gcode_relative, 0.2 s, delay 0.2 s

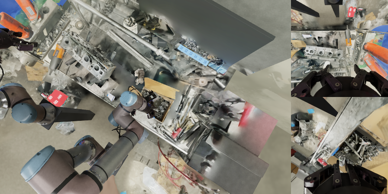R 430 -347 100, 14 -49 -86, 77 60 -22, 22. L 371 339 421, 51 -1 -86, 1 100 -1, 88. Camera 362 -325 1170, 10 7 -99, 54 -84 0

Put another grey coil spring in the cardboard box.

T1 G91 G1 X-0.1 Y0.6 Z0.2 A0.2 B0.1 C0.4 S0.0
